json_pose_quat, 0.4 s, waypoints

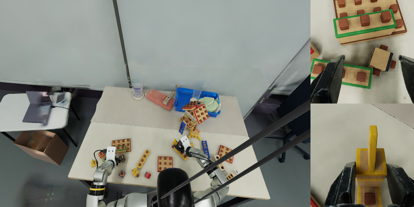R 374 -84 63, 62 55 -56, 65 -76 -2, 31. L 271 296 90, 71 -3 -70, -2 -100 2, 56. Camera -103 78 1016, 66 -1 -75, 2 -100 3
{"right": {"position": [0.374, -0.084, 0.063], "rotation": [0.172, -0.828, -0.303, -0.439], "gripper": 0.031}, "left": {"position": [0.271, 0.296, 0.090], "rotation": [0.014, 0.923, -0.006, 0.384], "gripper": 0.056}}

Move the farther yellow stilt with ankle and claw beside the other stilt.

{"right": {"position": [0.376, -0.083, 0.066], "rotation": [0.173, -0.826, -0.303, -0.443], "gripper": 0.000}, "left": {"position": [0.190, 0.229, 0.084], "rotation": [0.129, 0.853, -0.221, 0.455], "gripper": 0.055}}
